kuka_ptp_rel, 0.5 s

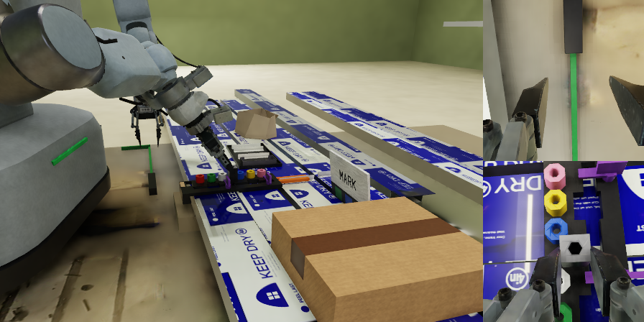R joints -39 80 -52 89 75 -17 69, 358 118 124, 53 13 -84, 25 -97 1, 22. L joints 46 -2 61 -112 -17 18 8, 104 363 108, 4 -16 -99, -97 -24 0, 49. Camera 379 -722 448, 1 94 -34, 100 -1 0

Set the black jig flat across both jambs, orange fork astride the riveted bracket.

R: PTP_REL {A1 0.14, A2 0.18, A3 -0.05, A4 -0.37, A5 -0.42, A6 0.37, A7 -0.38}
R: GRIP(0.0)
L: GRIP(49.6)
